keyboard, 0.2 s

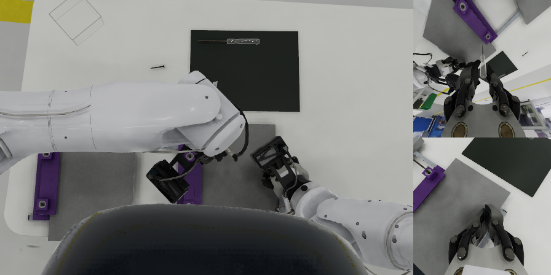R 132 1019 140, -42 66 62, 82 -1 57, 0. L -5 861 145, 0 100 0, -71 0 71, 12. Camera 1062, 0 98 18, 100 0 0

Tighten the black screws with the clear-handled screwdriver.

L> a19 f9 w1 x7
